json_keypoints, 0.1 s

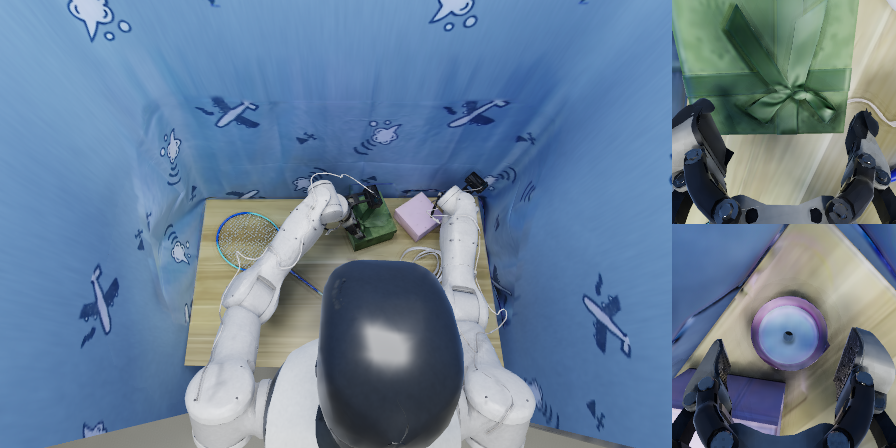R 611 -370 47, 39 -28 -88, -71 -70 -9, 94. L 522 -12 125, 15 -39 -91, -94 -35 0, 103. Camera 54 39 1244, 38 1 -92, 2 -100 -1
{"right": {"points": [564.6, -336.1, 152.5, 651.4, -330.7, 52.2, 570.2, -409.8, 42.2]}, "left": {"points": [504.3, 34.9, 234.2, 464.4, -33.7, 125.2, 579.9, 8.8, 125.6]}}

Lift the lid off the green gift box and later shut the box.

{"right": {"points": [562.0, -335.0, 147.1, 649.1, -328.5, 46.7, 567.2, -408.3, 36.1]}, "left": {"points": [501.5, 31.4, 229.6, 460.8, -37.3, 120.6, 577.4, 5.4, 120.9]}}
